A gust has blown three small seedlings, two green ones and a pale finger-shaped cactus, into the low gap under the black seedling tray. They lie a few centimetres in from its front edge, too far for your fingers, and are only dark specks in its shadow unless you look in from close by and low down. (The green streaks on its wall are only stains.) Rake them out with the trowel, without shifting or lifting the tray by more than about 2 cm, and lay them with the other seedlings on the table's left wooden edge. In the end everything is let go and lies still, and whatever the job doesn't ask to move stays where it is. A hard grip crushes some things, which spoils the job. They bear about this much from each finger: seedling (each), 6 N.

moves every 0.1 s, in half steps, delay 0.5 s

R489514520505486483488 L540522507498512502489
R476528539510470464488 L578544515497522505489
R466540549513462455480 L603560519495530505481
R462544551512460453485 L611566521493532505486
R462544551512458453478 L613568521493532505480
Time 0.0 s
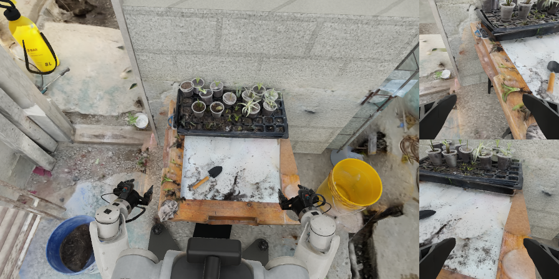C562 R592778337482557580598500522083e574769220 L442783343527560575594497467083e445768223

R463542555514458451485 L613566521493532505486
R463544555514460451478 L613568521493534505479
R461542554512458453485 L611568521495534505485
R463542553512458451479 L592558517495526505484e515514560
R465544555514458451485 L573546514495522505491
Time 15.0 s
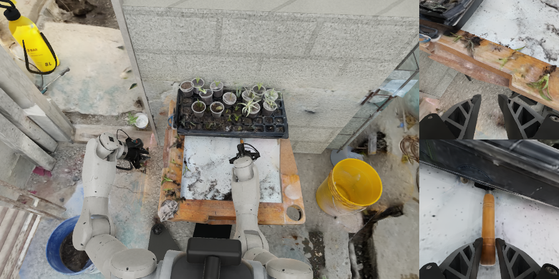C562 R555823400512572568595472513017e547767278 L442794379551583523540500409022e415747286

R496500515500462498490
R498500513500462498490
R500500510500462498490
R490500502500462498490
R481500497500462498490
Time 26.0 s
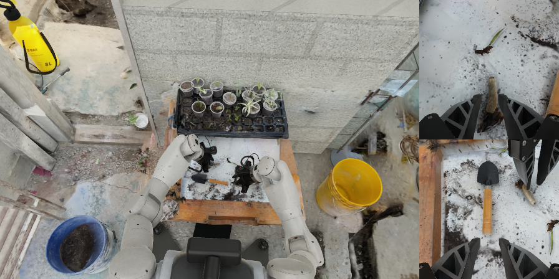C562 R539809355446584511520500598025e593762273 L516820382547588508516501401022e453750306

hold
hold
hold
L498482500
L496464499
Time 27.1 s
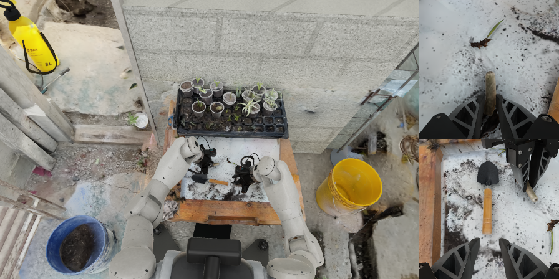C562 R539809355446584511520500598025e593762273 L515820380546589507517499401013e453751305

hold
hold
hold
hold
L473486507500502502500
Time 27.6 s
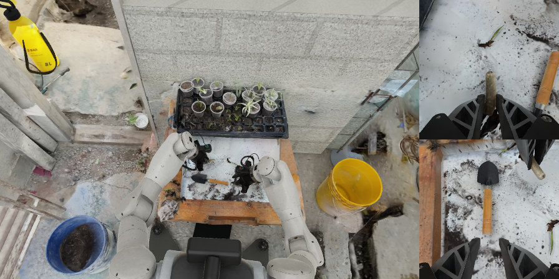C562 R539809355446584511520500598025e593762274 L510812381546588508517500401013e446749305

L443472512501502504500
R501506528500506498500 L405476527501504508500
R502514559499514496500e496478545 L391486527502506510500
R500518573497516494500e489474557 L377500529500504512500
R506520572497516492500 L377506527500504512500
R501518575497518494500 L399516524500502510500
R500520573497518494500 L418528518499502508500
R501516567497516494500 L459532507
R502514559497514494500 L484530503
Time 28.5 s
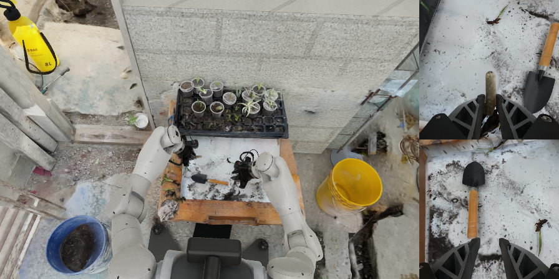C562 R539811363449585514526500597025e591760279 L491808385542591506512501401013e439745306

R500508535497508496500 L500518500500500500510
R497502509 L496508499500498500510e492492501
L496500501500498500506e490490502
L492498503
L496498503
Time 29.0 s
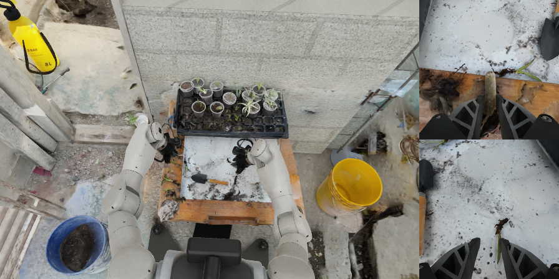C562 R540816381456588520541500591025e583755292 L472813389536593505510501400013e437740308

hold
hold
hold
hold
hold
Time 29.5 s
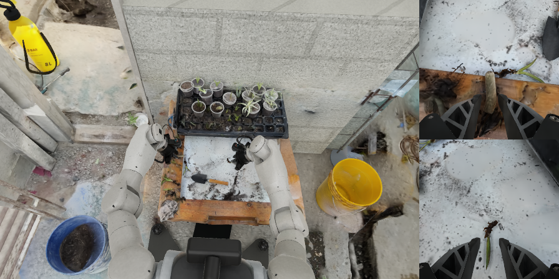C562 R540816384458588520543500590025e581753295 L472815389536593505510501401022e437739309

hold
R500528498500506500500
R500554498500514500500
R501550494500512500500
R502532498
R500512502500502502481
R500502502500500502481
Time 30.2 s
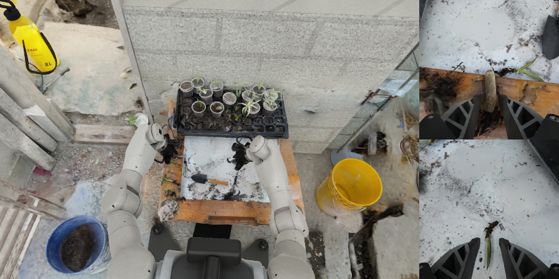C562 R540817384458588520543500590025e580753295 L472815389536593505510501401022e437739309

R504502501500500500492
R504502501
R504502501
R504502499
R500484500
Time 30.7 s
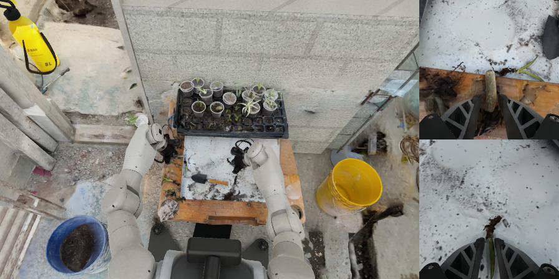C562 R540825384459588523548500588010e578756293 L472815389536593505510501401022e437739309

R498466500
R476440504
R458424503
R466446506
R487478506
hold
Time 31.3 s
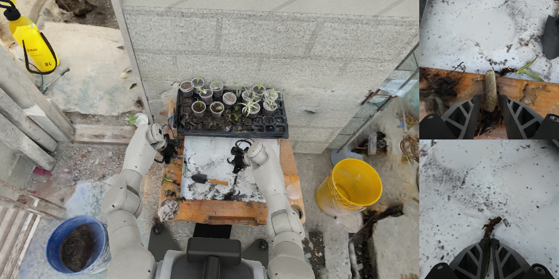C562 R540824383459588522549501587005e578756293 L472815389536593505510501401022e437739309

hold
hold
R461482495500496502500 L500472500
R425468491501492504500 L500446500
R384470486501486508500 L470434491503494493500
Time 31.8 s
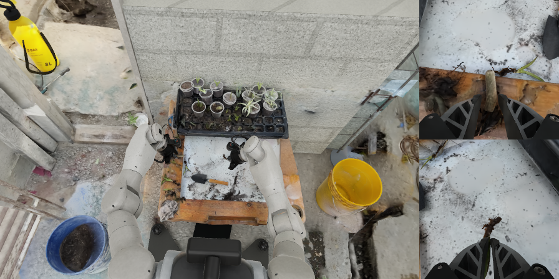C562 R534813384459588523548500587005e578755294 L472815389536593505510501401022e436739308

R369482484501484508500 L439440478504488487500
R361494481501484508500 L407454467504482485500
R363498483501486508500 L412458462505480483500
R363502481501484508500 L406464463503480483500e419484431
R363502481501484506500 L413466464503482483500e432478437
R377510483501486506500 L426474472502486489500
R390518485501488506500 L445480477503488491500
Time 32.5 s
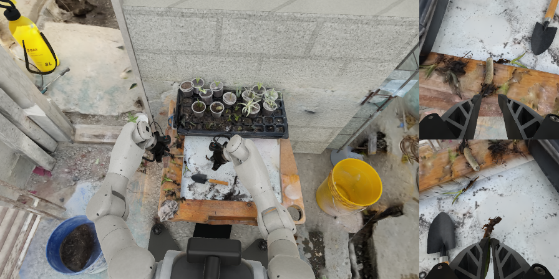C562 R510809380452586519540502592005e568755296 L461802386541591509518501402022e424737302

R444530491 L478488488501494494500
R483534497 L493498495
R505522503500502500517 L506500499
R498504500500500502517
R498496502500500502510 Le494488501
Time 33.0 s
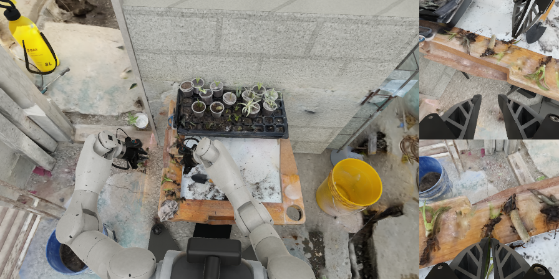C562 R475810376445583513527503596005e549751299 L439794378551584519534501406022e407735287

Le494488501
hold
hold
hold
hold
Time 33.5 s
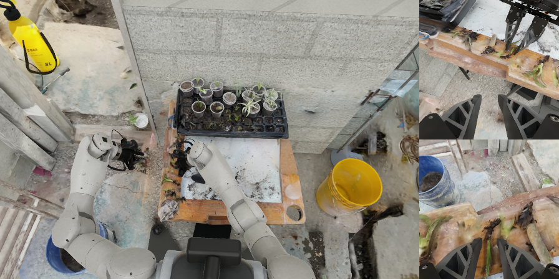C562 R471815375445582512526503597021e543748300 L437793377552583520536500407022e405734285

hold
hold
hold
hold
R504472499500506500500
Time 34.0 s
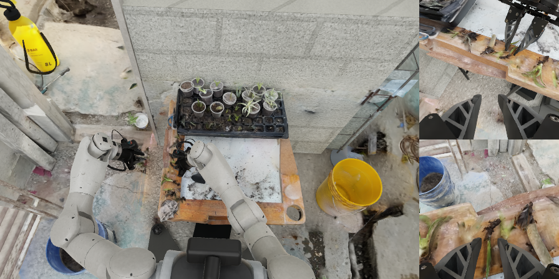C562 R471815375444582512526503597022e543748300 L437793377552583520536500407022e405733285

R508442499500510500500
R528462497504532499495
R550498495506554499495
R558524486504560499492
R556524486502558500494
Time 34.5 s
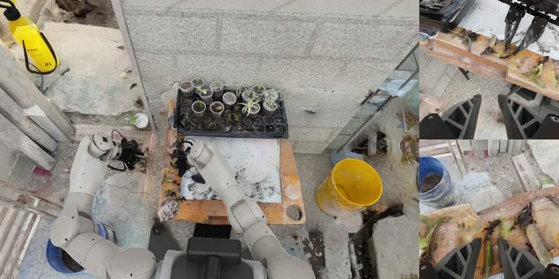C562 R471814375444582512527504596022e544749299 L437793377552583520536500407022e405733285

R536536484500536502500
R518546487498514502500
R509532492
R501510496
hold
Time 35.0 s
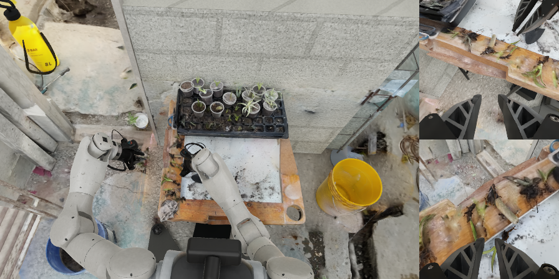C562 R482810376456582536562499578014e548762286 L437793377552583520536500407022e405733285

hold
R494520499502502502500
R490542500502504502500
R495544493
R497528496
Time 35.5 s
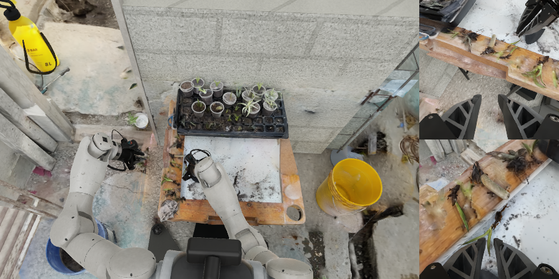C562 R486816374460582540571500571012e546766278 L437793377552583520536500407022e405733285

R498518500
R498516498
R500508500500500500494
R500504500500500500494
R500504498
R497504496
